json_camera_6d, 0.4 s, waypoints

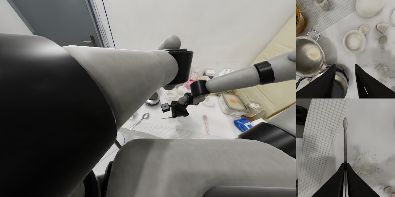R 163 112 552, -16 70 70, -16 -72 68, 5. L 142 -100 668, 19 52 83, 74 48 -47, 37. Base. Camera 548, 0 -69 -72
{"right": {"position": [0.163, 0.112, 0.552], "rotation": [-0.975, 0.000, -0.222, -0.156, -0.715, 0.681], "gripper": 0.005}, "left": {"position": [0.142, -0.100, 0.668], "rotation": [0.648, -0.702, 0.296, 0.739, 0.484, -0.469], "gripper": 0.037}, "base": [0.000, 0.000, 0.000]}

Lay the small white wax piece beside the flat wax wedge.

{"right": {"position": [0.163, 0.112, 0.552], "rotation": [-0.975, 0.001, -0.223, -0.156, -0.715, 0.681], "gripper": 0.000}, "left": {"position": [0.142, -0.100, 0.668], "rotation": [0.648, -0.702, 0.296, 0.739, 0.484, -0.469], "gripper": 0.037}, "base": [0.004, 0.004, 0.041]}
